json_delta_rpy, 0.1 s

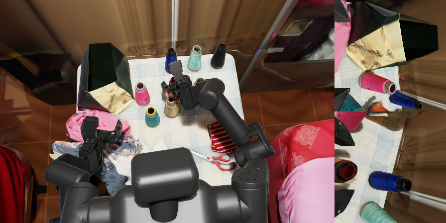R 538 -71 170, 61 18 -77, 28 -96 0, 79. L 363 223 230, 78 -12 -62, -16 -99 0, 108. Camera 27 -20 1331, 30 -1 -95, -7 -100 -1

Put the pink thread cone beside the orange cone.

{"right": {"position": {"x": -4.3, "y": 11.6, "z": 9.7}, "rotation": {"roll": 0.3, "pitch": -0.7, "yaw": 1.3}, "grip": 0.74}}
